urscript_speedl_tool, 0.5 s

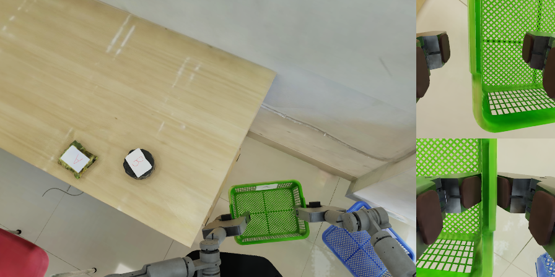R 361 1637 180, -14 97 22, 99 13 5, 16. L 53 1613 139, 22 93 29, 96 -25 8, 102. Camera 1712, -4 95 30, 100 4 0

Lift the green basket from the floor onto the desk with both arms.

speedl(in_tool([0.000, 0.000, 0.000, 0.00, 0.00, 0.00]), a=5) # right
rq_move(217) # right
speedl(in_tool([0.000, -0.010, 0.042, -0.01, 0.00, -0.03]), a=5) # left
rq_move(0) # left
